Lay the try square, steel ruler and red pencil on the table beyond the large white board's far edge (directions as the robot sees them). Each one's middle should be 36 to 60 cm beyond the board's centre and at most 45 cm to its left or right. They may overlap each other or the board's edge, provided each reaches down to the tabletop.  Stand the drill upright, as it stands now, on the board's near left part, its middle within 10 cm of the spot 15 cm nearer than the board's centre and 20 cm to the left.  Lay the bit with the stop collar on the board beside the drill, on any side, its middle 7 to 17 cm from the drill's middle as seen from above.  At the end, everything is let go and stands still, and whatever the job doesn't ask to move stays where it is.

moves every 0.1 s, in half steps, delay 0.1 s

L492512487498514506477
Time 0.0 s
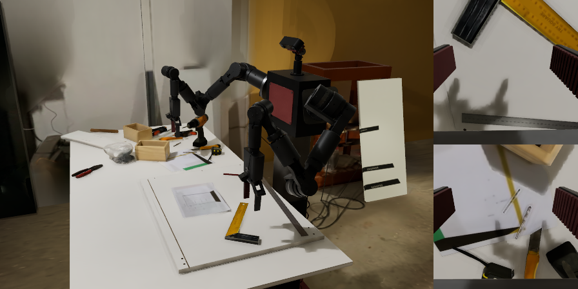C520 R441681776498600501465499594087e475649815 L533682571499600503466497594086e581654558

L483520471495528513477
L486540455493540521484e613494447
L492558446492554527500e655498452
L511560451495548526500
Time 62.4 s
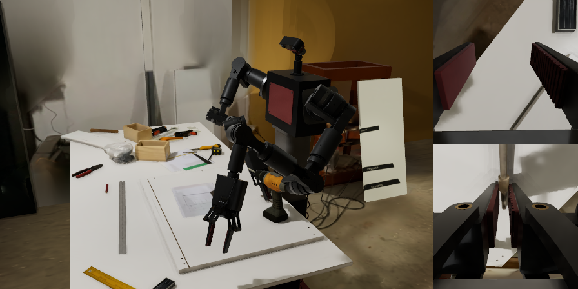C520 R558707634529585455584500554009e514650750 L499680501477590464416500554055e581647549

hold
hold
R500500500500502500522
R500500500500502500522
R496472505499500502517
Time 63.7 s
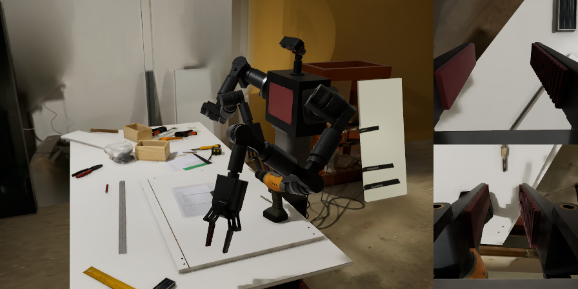C520 R554678641528585455584501554029e507643747 L499680501477590464416500554055e581647549

R498494499e511506498
hold
hold
hold
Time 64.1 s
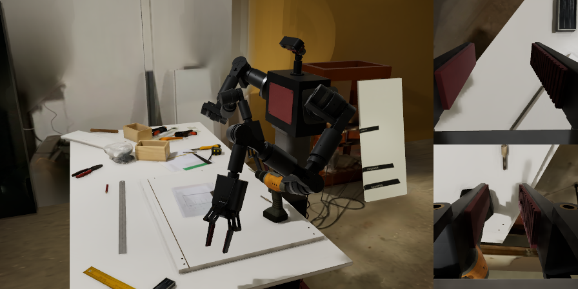C520 R553676642528585455584500554029e507643746 L499680501477590464416500554055e581647549

hold
hold
hold
hold
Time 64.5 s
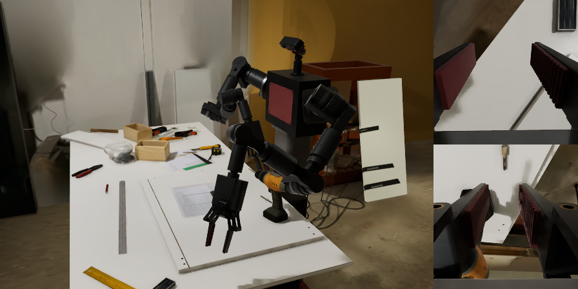C520 R553676642528585455584500554029e507643746 L499680501477590464416500554055e581647549

hold
hold
hold
hold
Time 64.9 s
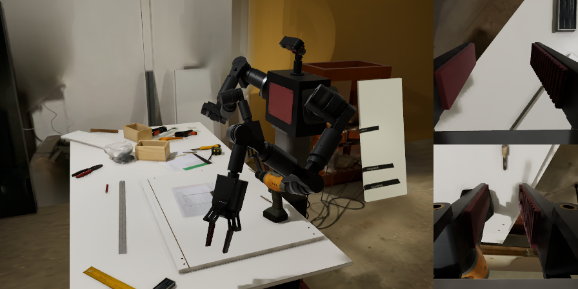C520 R553676642528585455584500554029e507643746 L499680501477590464416500554055e581647549

hold
hold
hold
hold
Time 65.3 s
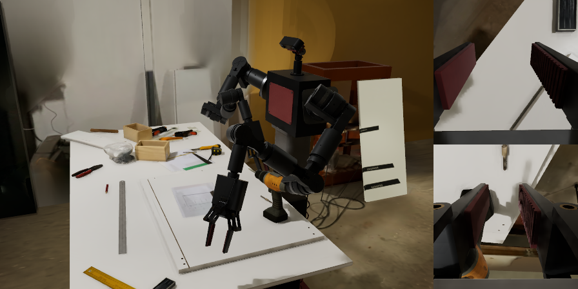C520 R553676642528585455584500554029e507643746 L499680501477590464416500554055e581647549

done
